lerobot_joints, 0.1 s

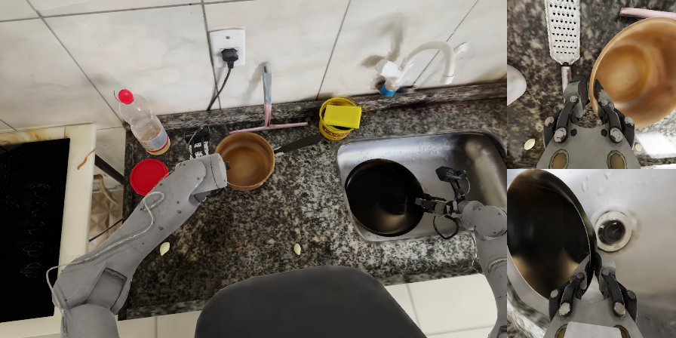R joints -91 -30 97 -69 -9 -18 54, 386 -546 -60, 50 28 -82, -11 -92 -38, 6. L joints 27 -68 -30 -85 34 57 -70, 535 90 59, 43 -6 -90, 10 -99 11, 5. Camera 185 21 908, 36 -4 -93, -12 -99 0
{"right_j1.pos": -90.9, "right_j2.pos": -30.2, "right_j3.pos": 97.5, "right_j4.pos": -69.1, "right_j5.pos": -9.0, "right_j6.pos": -18.4, "right_j7.pos": 54.3, "right_grip.pos": 5, "left_j1.pos": 27.1, "left_j2.pos": -68.0, "left_j3.pos": -29.9, "left_j4.pos": -85.5, "left_j5.pos": 34.3, "left_j6.pos": 56.6, "left_j7.pos": -69.6, "left_grip.pos": 5}

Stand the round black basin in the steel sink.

{"right_j1.pos": -92.0, "right_j2.pos": -30.5, "right_j3.pos": 98.1, "right_j4.pos": -70.8, "right_j5.pos": -9.1, "right_j6.pos": -17.3, "right_j7.pos": 53.8, "right_grip.pos": 0, "left_j1.pos": 27.1, "left_j2.pos": -68.0, "left_j3.pos": -29.9, "left_j4.pos": -85.5, "left_j5.pos": 34.3, "left_j6.pos": 56.6, "left_j7.pos": -69.6, "left_grip.pos": 0}
